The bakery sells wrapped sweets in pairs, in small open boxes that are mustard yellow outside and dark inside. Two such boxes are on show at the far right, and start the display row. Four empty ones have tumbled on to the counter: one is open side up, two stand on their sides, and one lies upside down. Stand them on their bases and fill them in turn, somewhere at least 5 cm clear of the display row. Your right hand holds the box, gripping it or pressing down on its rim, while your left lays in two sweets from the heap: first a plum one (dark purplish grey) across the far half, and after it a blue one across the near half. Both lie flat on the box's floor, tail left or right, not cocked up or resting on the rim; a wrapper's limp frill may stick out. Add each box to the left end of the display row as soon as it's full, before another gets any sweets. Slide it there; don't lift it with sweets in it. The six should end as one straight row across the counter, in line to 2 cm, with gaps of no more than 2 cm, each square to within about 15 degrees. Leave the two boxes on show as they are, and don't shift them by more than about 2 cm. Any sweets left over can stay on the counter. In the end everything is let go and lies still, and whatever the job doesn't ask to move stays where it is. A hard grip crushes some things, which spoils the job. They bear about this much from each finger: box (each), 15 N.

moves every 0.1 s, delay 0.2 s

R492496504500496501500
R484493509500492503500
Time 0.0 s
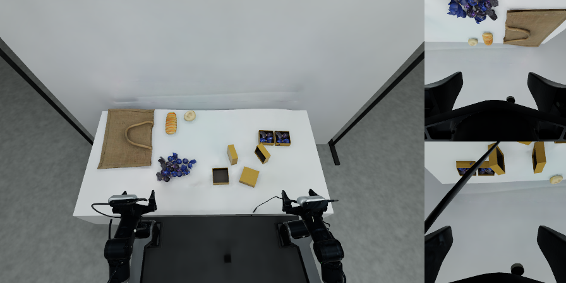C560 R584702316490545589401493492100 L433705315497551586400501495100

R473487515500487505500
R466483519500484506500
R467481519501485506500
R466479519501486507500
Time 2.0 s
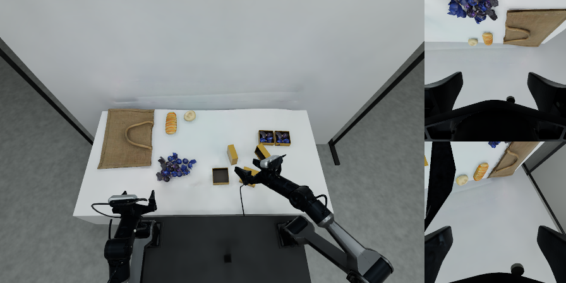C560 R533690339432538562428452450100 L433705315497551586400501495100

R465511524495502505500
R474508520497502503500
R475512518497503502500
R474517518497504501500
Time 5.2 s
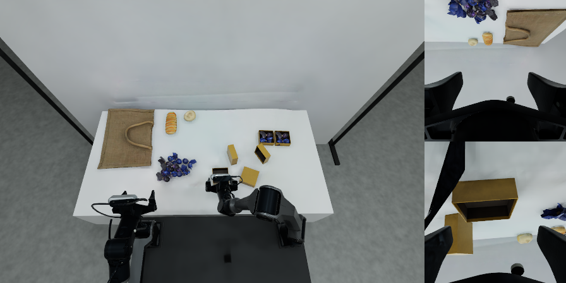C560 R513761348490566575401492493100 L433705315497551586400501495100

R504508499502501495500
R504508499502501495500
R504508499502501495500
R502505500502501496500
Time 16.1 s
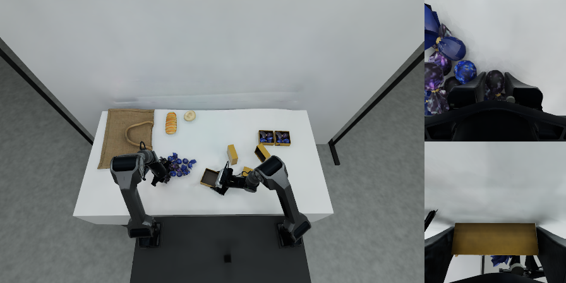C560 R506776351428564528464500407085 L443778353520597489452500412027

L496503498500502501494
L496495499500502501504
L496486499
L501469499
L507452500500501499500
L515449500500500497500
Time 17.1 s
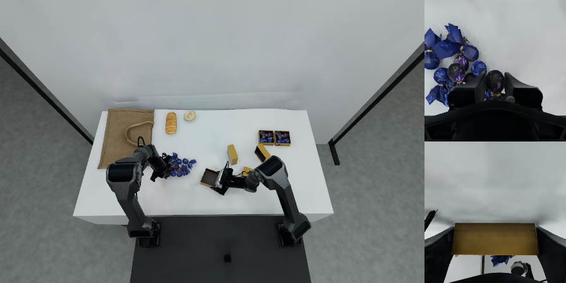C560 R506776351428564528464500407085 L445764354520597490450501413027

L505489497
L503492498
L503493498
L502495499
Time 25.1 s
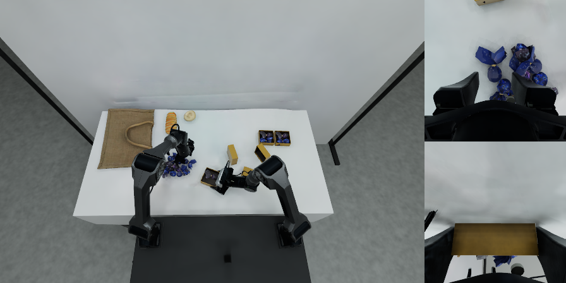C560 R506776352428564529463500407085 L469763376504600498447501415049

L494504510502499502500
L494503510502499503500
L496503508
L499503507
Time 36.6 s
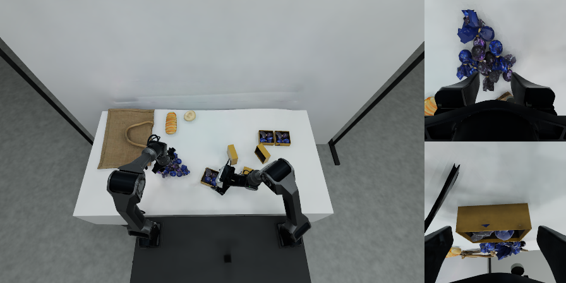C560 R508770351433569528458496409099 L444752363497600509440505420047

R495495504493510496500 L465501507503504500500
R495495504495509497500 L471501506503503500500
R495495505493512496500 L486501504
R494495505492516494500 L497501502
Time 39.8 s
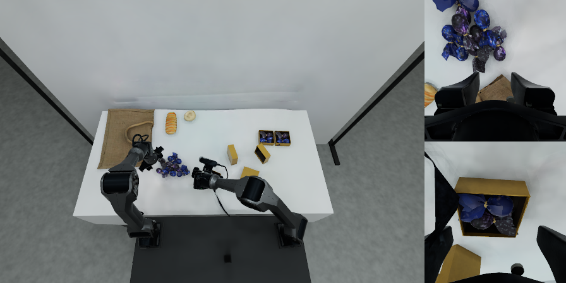C560 R500765353514590540406499534099 L431753366497599513437508423047

hold
R501506501500503500500
R502511501500506499500
R502521503500507499500
R503529504500506500500
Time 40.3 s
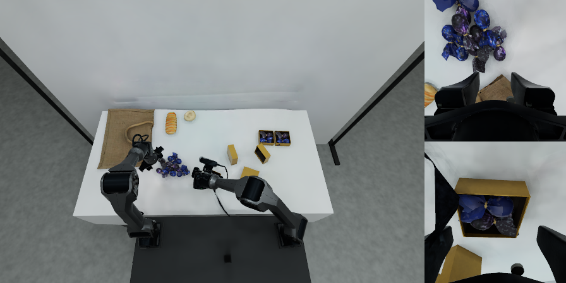C560 R500766353515591540407499536099 L431753366497599513437508423047

R503527504500503500500
R502521506
R501510507
R500503506
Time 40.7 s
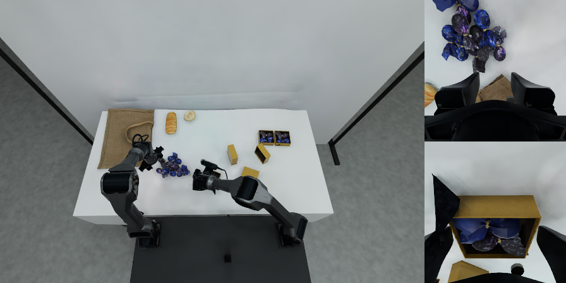C560 R501774353519591538409501542099 L431753366497599513437508423047

R500501505501499501483
R500500505501499501483
R500500505501499500492
R500500505
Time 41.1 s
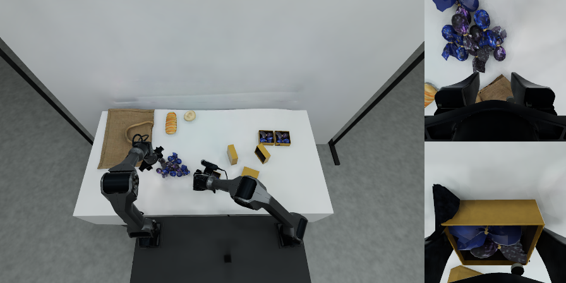C560 R501776354518591538409501542091 L431753366497599513437508423047

R500500504
R500500503
R496500510500498500500
R492500518500497500500
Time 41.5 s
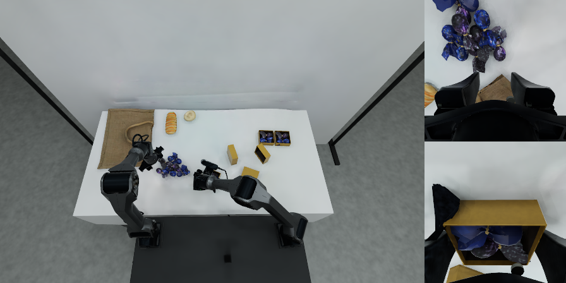C560 R501776354518591538409500542085 L431753366497599513437508423047

R489500527500495500500
R489500531500495500500
R489500534499493499500
R490500536499493499500
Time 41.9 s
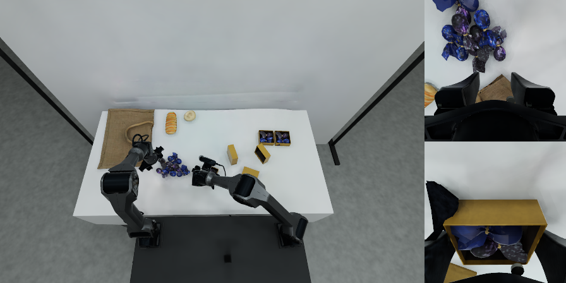C560 R497776361516590540408499539085 L431753366497599513437508423047

R492500538499491499500
R495500539499489498500
R497501529498491498500
R500500529498489498500
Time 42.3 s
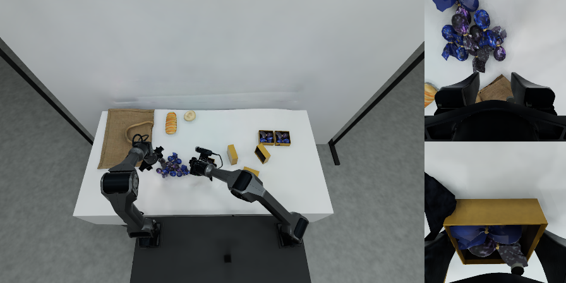C560 R493776375511590542405498530085 L431753366497599513437508423047

R501500531498486499500
R501501526498488499500
R505501529499487499500
R506501531499484499500
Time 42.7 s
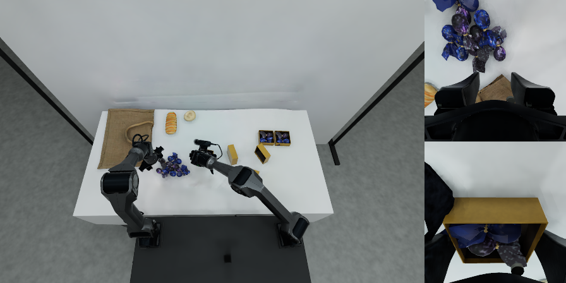C560 R493776387507590543401500517085 L431753366497599513437508423047

R509501533499482500500
R513501534499483500500
R518502531499485500500
R520502529500486500500
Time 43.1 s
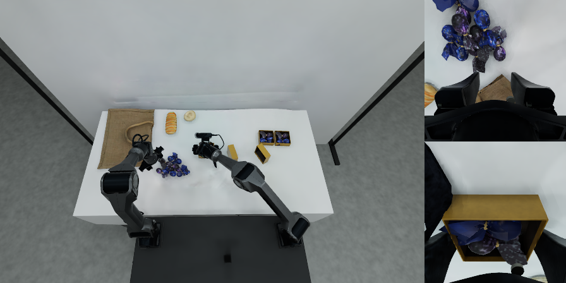C560 R495775396502590544400501503085 L431753366497599513437508423047

R525502526500489500500
R529502525499491500500
R533502521499495500500
R536503518
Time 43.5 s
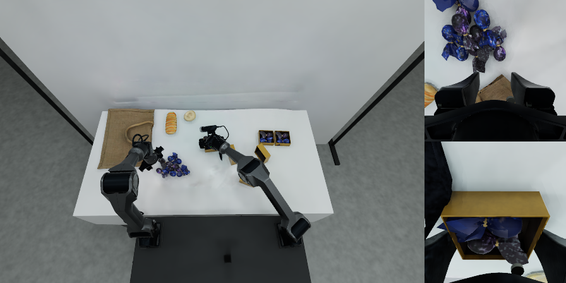C560 R503775409494590544401501486085 L431753366497599513437508423047

R537503514498501500500
R539502511498503500500
R541501509498505500500
R543501507498507501500
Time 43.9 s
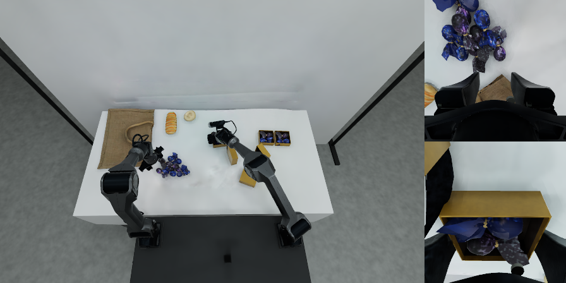C560 R513776416493590544401501483085 L431753366497599513437508423047

R544501505499508501500
R544500504499509501500
R533500502499508501500
R533499501499508500500
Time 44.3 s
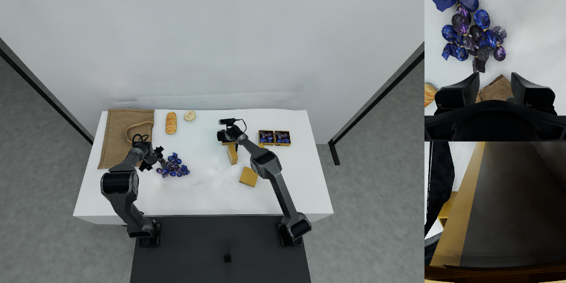C560 R528776420497590543400500491085 L431753366497599513437508423047

R537499500499507500500
R531499499499505500500
R532499498500504500500
R529499497
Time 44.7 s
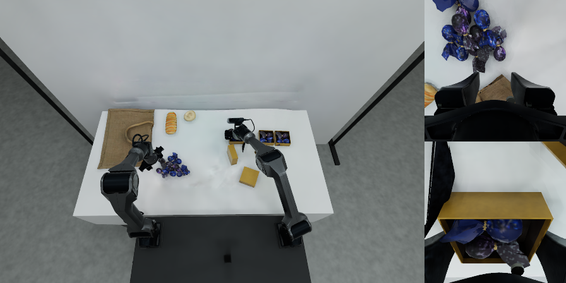C560 R539777421500590543400500499085 L431753366497599513437508423047

R526498497
R518498498
R515498497
R512498496
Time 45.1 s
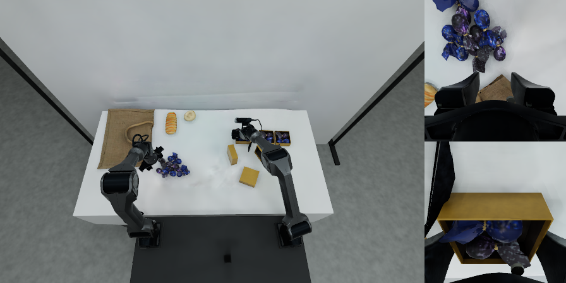C560 R549777421501590543400500503085 L431753366497599513437508423047

R512498496
R511498496
R509498496
R508498496
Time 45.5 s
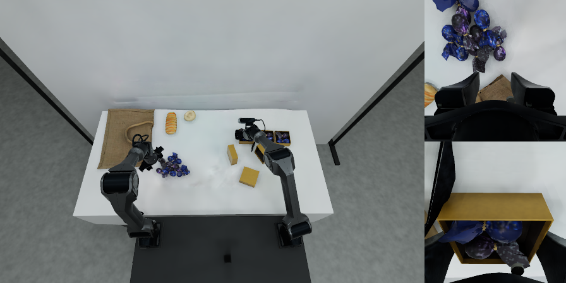C560 R553777421502590544400501502085 L431753366497599513437508423047

R508498496
R508498496
R505498497
R502497497
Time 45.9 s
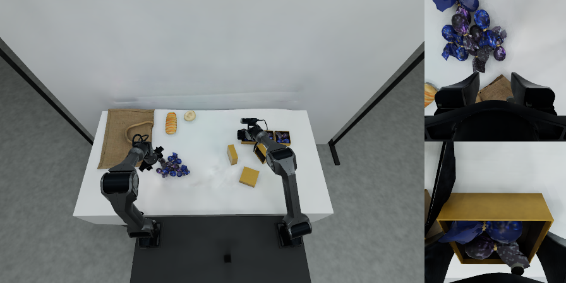C560 R556777421502590544400501502085 L431753366497599513437508423047

R500497497
R500498497
R499498497
R499497497
R499497498
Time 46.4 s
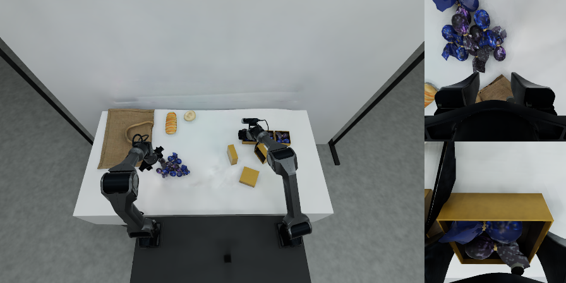C560 R557777420502590544400501502085 L431753366497599513437508423047

R499498499
R499498500
R499498500
R499498500
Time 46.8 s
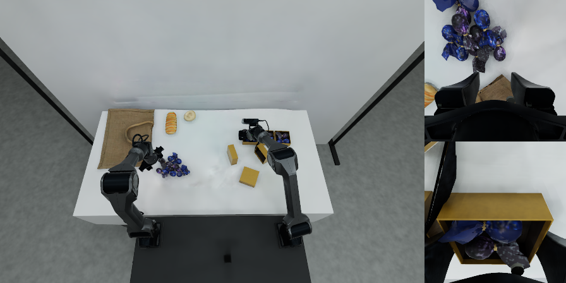C560 R558777420501590543400501502085 L431753366497599513437508423047

R499498501
R499498501
R499498501
R499498501
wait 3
R499499501500500500504
hold
hold
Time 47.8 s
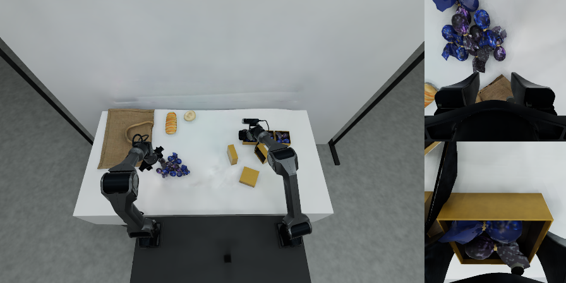C560 R558776419501590543400500502085 L431753366497599513437508423047

hold
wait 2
R500490500
R501479499
R500463499
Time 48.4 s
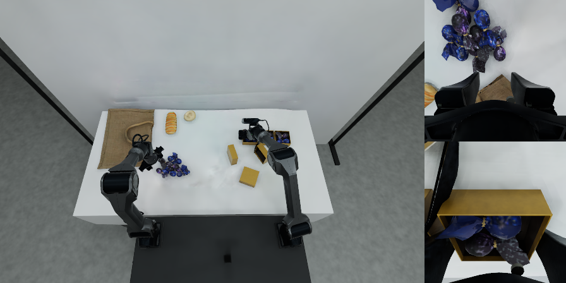C560 R558776420501590543400500502088 L431753366497599513437508423047

R500452500
R498455496498504502500
R496462492495508505500
R492480486492513508507
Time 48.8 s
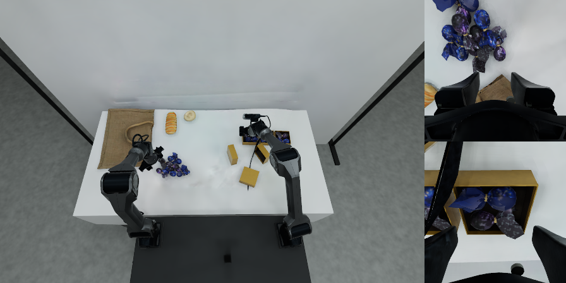C560 R558764420501590543400500503088 L431753366497599513437508423047

R489493481489516510507
R486500479488518511507
R485501479487518511500
R484501479487519511500
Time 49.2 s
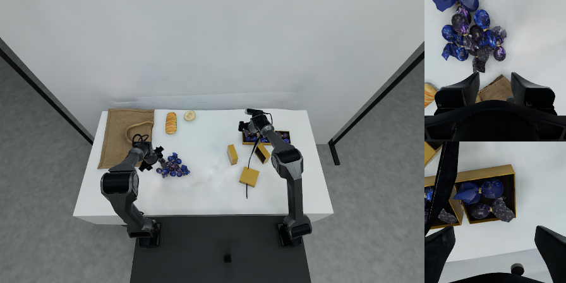C560 R555756416499593535402493518095 L431753366497599513437508423047

R484501479487519511500
R484503478487519511500
R485503478487519511500
R485503478487519511500
